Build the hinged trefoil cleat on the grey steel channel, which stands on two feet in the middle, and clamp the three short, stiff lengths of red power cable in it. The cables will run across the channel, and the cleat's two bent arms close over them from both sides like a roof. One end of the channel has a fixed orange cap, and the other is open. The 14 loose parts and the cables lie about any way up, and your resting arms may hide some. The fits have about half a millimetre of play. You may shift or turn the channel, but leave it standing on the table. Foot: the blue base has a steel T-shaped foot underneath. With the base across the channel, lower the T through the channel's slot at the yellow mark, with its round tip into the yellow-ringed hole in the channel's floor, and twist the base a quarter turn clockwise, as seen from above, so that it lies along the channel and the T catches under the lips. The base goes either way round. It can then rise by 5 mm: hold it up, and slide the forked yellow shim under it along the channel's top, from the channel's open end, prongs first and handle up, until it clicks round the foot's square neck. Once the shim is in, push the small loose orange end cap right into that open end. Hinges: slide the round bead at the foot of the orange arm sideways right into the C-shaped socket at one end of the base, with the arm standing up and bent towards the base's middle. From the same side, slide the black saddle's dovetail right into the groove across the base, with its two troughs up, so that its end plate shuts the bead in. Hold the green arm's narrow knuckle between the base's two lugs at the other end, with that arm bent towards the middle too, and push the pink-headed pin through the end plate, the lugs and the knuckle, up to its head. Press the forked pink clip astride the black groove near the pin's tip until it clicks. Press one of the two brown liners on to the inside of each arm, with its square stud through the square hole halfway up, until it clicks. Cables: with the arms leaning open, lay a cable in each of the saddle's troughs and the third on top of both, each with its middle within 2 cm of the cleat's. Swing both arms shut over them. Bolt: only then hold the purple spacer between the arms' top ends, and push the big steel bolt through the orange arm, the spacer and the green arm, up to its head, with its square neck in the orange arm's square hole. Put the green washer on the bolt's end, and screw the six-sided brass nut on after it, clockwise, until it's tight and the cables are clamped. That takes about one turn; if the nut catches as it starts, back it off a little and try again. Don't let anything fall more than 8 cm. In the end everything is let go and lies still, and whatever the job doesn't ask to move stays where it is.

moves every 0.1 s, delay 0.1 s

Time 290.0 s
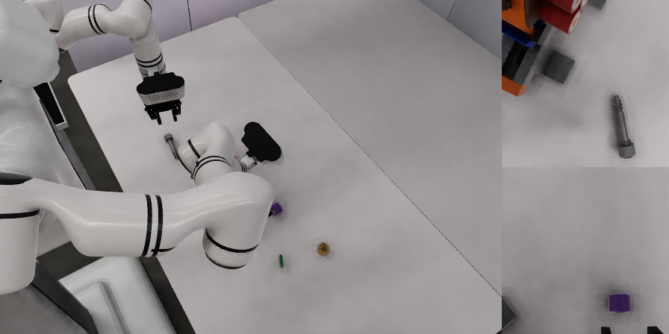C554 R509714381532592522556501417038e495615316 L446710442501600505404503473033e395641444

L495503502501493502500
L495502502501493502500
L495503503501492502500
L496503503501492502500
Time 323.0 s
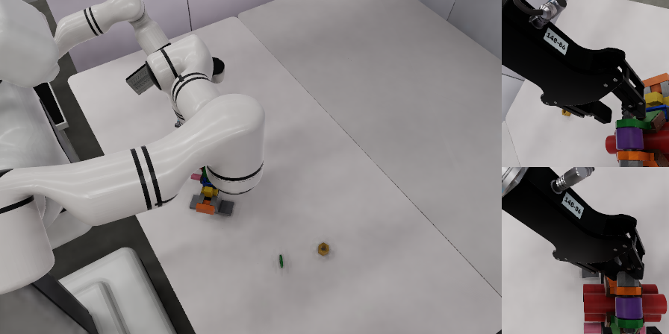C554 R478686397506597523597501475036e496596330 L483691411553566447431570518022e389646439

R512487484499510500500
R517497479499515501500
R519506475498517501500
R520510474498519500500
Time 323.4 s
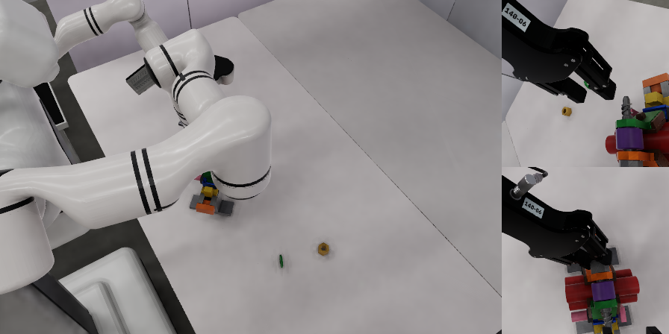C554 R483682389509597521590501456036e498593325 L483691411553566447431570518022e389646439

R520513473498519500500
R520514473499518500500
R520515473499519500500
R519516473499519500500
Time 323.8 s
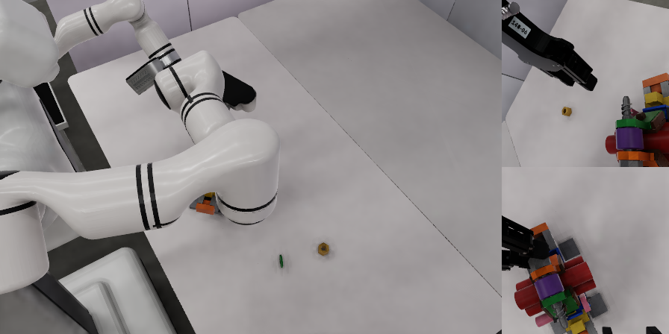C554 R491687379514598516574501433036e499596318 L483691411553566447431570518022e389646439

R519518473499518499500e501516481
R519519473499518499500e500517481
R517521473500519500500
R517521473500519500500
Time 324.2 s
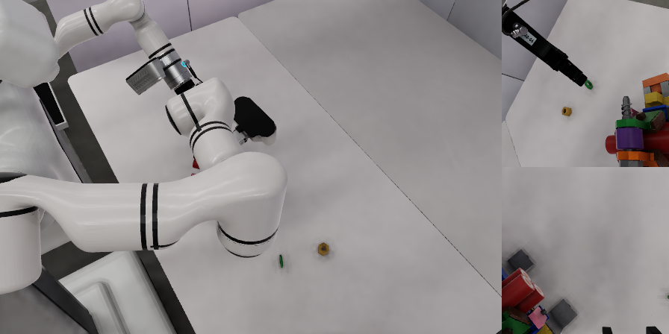C554 R499695369519597511553500415036e500601311 L483691411553566447431570518022e389646440

R510513483499510500500
R511513484500510499500
R515518480501515499500
R510516481500511500500
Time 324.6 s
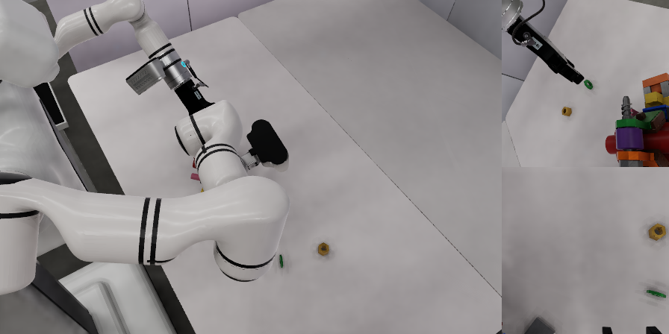C554 R504701361522597508535499406036e499605307 L483691411553566447431570518022e389646440

R508514486500509499500
R509515487500511499500
R508516485500510500500
R506511490501507500500
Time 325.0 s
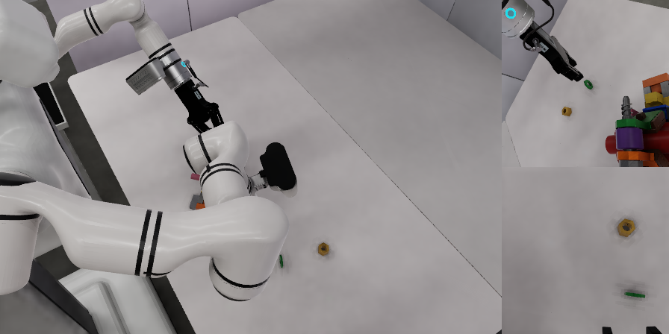C554 R507706356524597505523499403036e498608303 L483691411553566447431570518022e389646440

R504510491500505500500
R503509493500504499500
R502509494500504500500
R502508495500503500500
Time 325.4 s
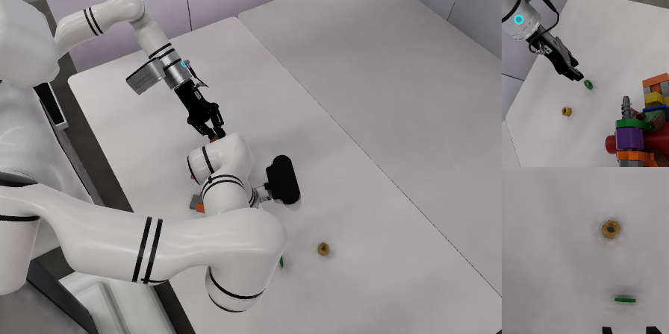C554 R510710353526597504516500401036e497611301 L483691411553566447431570518022e389646440

R502507495500503500500
R501507495500503500500
R502507495500503500500
R501505496
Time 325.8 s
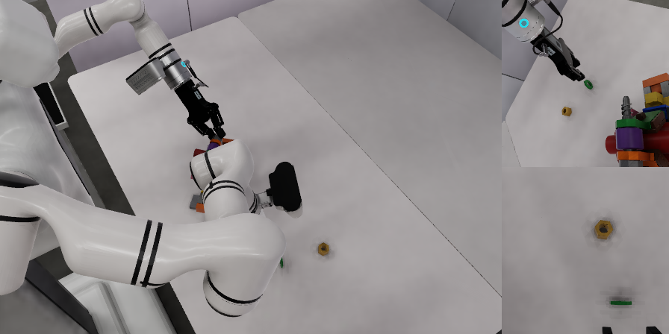C554 R511712352526596503512500401036e497613301 L483691411553566447431570518022e389646440

R500503498
hold
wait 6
R505507500
R511515501500501499500
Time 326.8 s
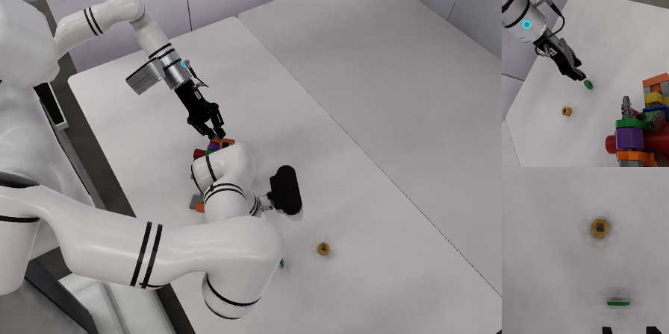C554 R511713351526597503511500401036e497614300 L483691411553566447431570518022e389646440

R511519501
R508519502
R507515502
R505512502
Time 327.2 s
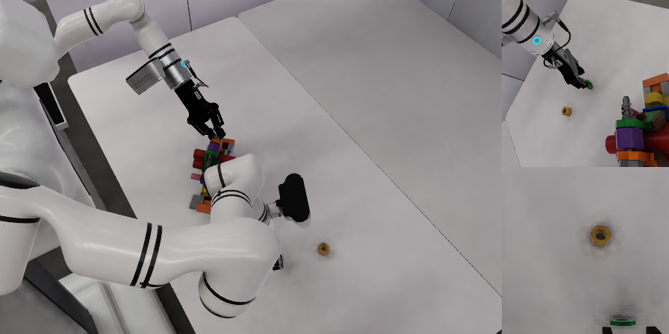C554 R516721352527596503510500401036e495617302 L483691411553566447431570518022e389646440

R502511501
R501509500
R501508500
R501505501
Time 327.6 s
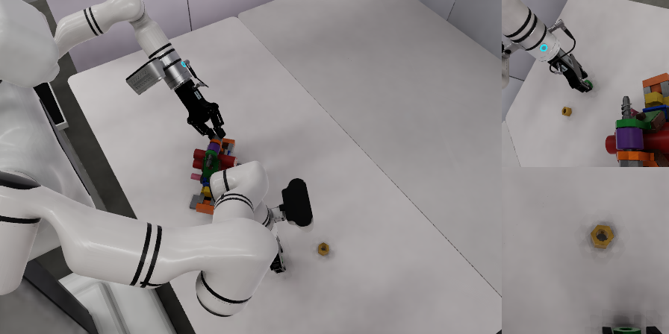C554 R517725352527596503510500401036e494619303 L483691411553566447431570518022e389646440

R501505501500500500496
R502506501
R501506500
R500503500500500501493
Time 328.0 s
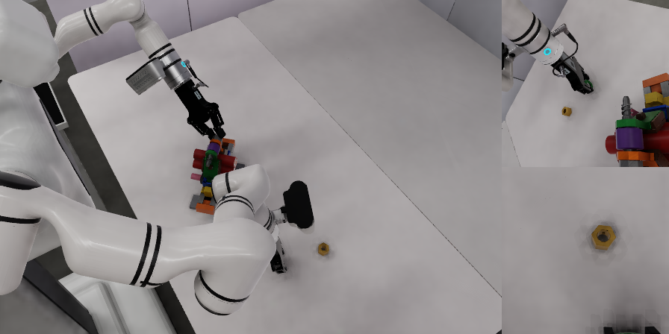C554 R518727352527596503510500400033e494621304 L483691411553566447431570518022e389646440

R500502500500500500494
R500501501500500500485
R499500501500500500487
R499500500500500500489
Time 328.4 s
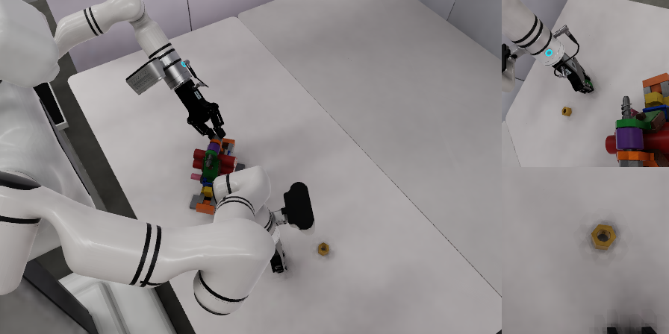C554 R518728352527596502510500400027e494621304 L483691411553566447431570518022e389646440

R499500500500500500489
R499500500500500501489
hold
hold
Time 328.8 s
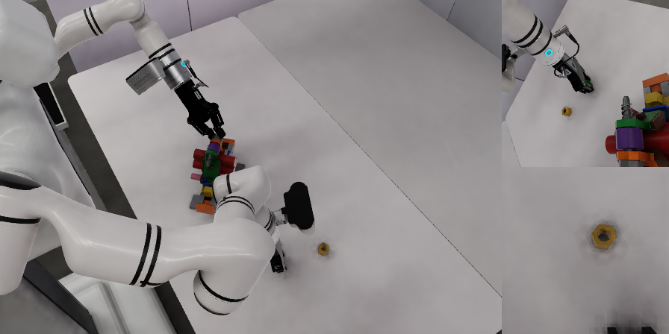C554 R518728352527596503510500401027e494621304 L483691411553566447431570518022e389646440

hold
hold
hold
hold
hold
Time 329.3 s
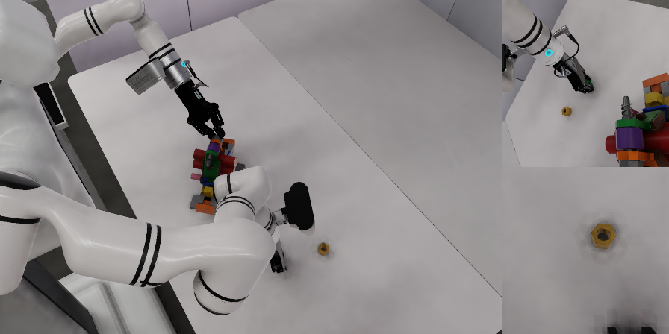C554 R518728352526596503510500400027e494620304 L483691411553566447431570518022e389646440

R500492501
R500484501
R501472505500496499490
R498466506500494499490
R492462513500489499490
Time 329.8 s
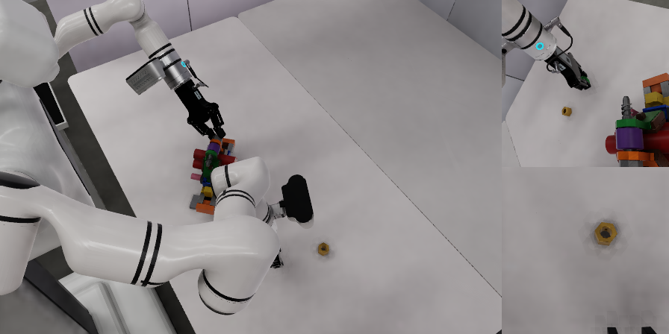C554 R515719354524597504514500401027e496615303 L483691411553566447431570518022e389646440

R487462517499484500490
R484464522499482500490
R484467522500482500490
R483471522500482500490
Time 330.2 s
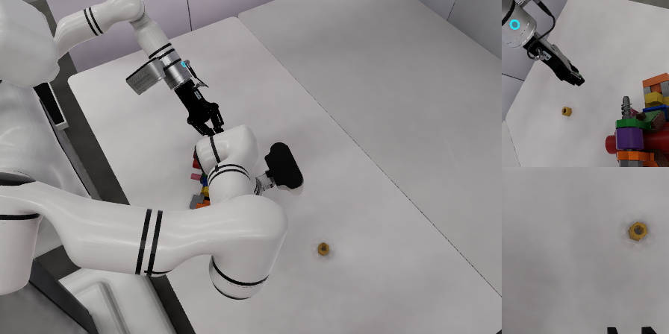C554 R506705361521597508538500408027e499607305 L483691411553566447431570518022e389646440

R484474521500482500490
R482477522500482500490e501492511
R482479522501482499490e501493512
R479483522501482499490
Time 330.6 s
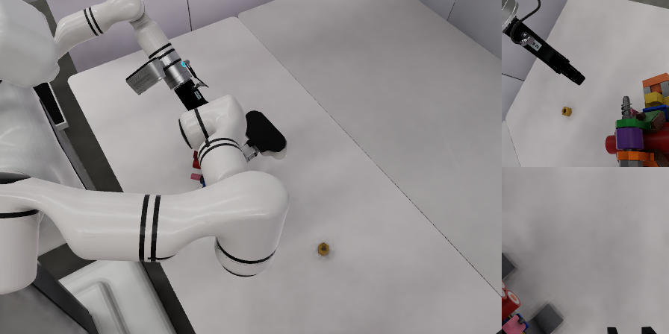C554 R498696369517598513561500421027e500602310 L483691411553566447431570518022e389646440

R479483523501482499490
R480485524501481499490
R479487523501481499490
R479489523502482499490
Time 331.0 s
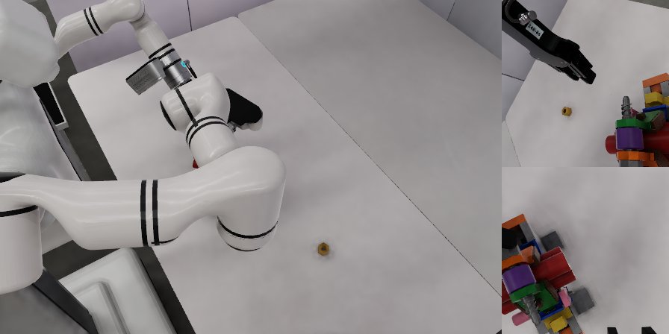C554 R489690378513598518580500440027e500599316 L483691411553566447431570518022e389646440

R480492523502483499490
R487495515502490499490
R489498513502491499490
R489500513501489499490
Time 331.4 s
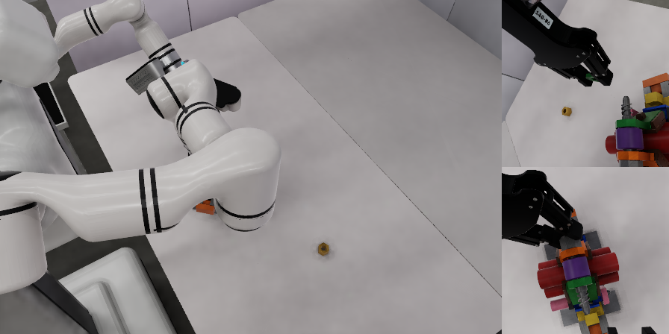C554 R483689384510597521590500456027e499598320 L483691411553566447431570518022e389646440

R489500514501491499490
R493500510501494499490
R495502508502495499490
R497504507501495499490
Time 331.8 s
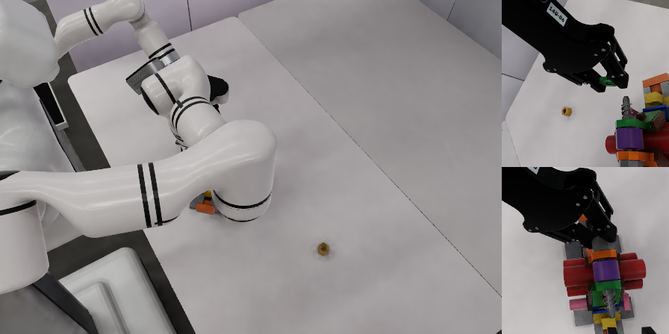C554 R479689388508597524594500466027e498599323 L483691411553566447431570518021e389646440

R496504506501496499490
R497504505501497499490
R496504506501496499490
R497504506501496500490
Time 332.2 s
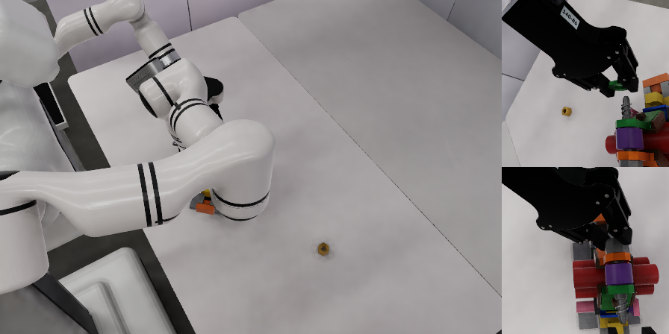C554 R477691389507597524596500471027e498600324 L483691411553566447431570518021e389646440

R498502505
R500501502
hold
hold
